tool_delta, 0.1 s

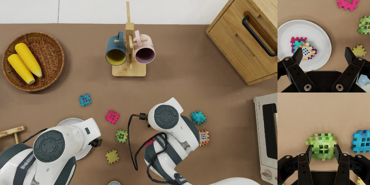R 78 885 13, -1 100 0, 99 1 -13, 52. L -208 795 -57, -2 100 -1, 95 2 -30, 87. Camera 911, 1 99 15, 100 -1 0

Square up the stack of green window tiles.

R504498501501500498491 L500500500
